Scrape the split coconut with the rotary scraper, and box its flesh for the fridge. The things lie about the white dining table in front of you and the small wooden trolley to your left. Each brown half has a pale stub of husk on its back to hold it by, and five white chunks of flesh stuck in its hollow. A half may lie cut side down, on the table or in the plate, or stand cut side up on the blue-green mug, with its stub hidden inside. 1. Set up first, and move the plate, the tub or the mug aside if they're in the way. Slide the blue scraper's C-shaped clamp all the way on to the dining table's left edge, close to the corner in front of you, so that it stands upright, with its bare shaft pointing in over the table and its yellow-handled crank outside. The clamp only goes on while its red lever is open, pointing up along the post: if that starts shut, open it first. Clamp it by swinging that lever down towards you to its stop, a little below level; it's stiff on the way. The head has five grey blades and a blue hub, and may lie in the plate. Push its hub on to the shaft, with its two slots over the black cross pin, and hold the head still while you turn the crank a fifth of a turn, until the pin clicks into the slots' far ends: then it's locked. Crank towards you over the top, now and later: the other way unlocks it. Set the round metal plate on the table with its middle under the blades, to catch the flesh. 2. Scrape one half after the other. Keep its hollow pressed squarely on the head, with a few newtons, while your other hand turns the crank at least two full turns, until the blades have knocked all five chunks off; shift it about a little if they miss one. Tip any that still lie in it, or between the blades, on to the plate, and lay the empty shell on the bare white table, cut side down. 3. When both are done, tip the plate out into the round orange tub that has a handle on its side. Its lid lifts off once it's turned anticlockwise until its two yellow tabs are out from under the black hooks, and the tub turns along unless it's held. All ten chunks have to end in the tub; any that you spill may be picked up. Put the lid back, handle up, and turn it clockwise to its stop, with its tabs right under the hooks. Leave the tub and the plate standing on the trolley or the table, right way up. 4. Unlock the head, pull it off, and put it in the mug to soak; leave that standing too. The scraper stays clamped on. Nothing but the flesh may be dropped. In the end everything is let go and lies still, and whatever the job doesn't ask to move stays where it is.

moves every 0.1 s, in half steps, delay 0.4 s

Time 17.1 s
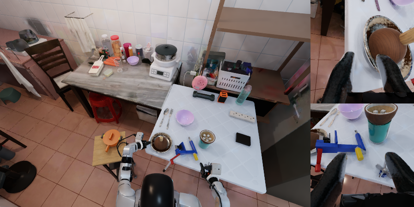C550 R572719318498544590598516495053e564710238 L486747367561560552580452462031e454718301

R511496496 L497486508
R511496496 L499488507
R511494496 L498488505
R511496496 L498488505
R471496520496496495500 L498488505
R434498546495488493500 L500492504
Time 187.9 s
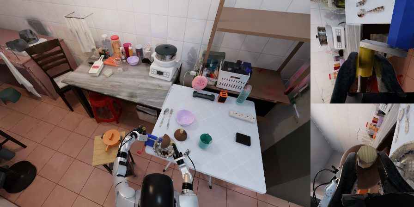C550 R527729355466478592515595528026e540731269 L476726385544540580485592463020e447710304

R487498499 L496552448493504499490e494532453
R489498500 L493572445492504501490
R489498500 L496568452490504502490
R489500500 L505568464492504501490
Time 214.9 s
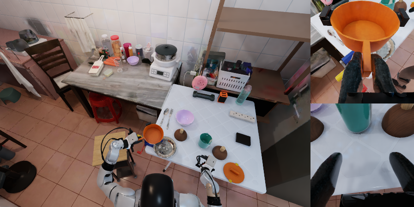C550 R575739331524559577587522456066e566717253 L478705351576547545540520411010e431704294

R381530541487482522500
R398526536488484520500
R411520531491486516500
R446514515494492511500
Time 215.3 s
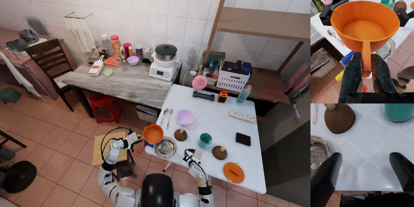C550 R551741342505564576587534465066e562722267 L478705351576547545540520411010e431704294

R472508505498496505500
R491502499
R490498502
R490498502
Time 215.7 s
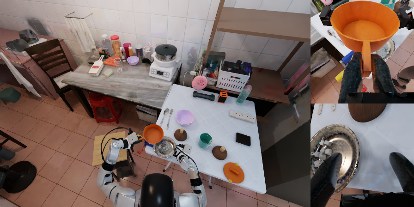C550 R537744348494568573586541470066e556725275 L478705351576547545540520411010e431704294

R492498501
R489496500
R489496500
R490496502
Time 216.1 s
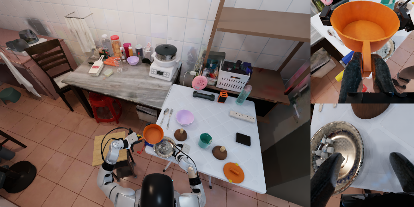C550 R536745348493569572586541469066e556725276 L478705351576547545540520411010e431704294

R490496502
R489496500
R489496500
R489496500
R490496502501498502466
R490496502501498502466
R487508511501496502479
R483520522
R485528532
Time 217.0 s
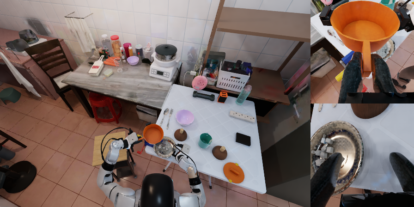C550 R536745348493569572586541469060e555725276 L478705351576547545540520411010e431704294

R490530534
R494532533
R494534533
R494520522
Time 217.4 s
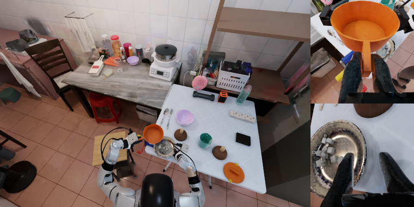C550 R534748351491569572586542471033e554725278 L478705351576547545540520411010e431704294

R494508511
R493498505
R493496505
R493496505
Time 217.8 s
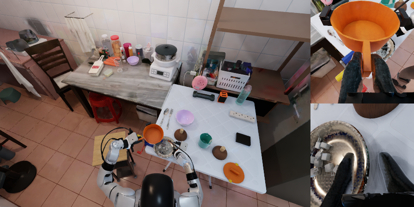C550 R534753356492569572586541470033e553725281 L478705351576547545540520411010e431704294

R493494503
R493494503
R493494503
R493494503
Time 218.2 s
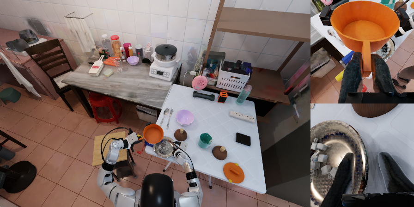C550 R534754356492569572586541470033e553725282 L478705351576547545540520411010e431704294

R493494503
R493494503
R493494505
R495494504
R496496501
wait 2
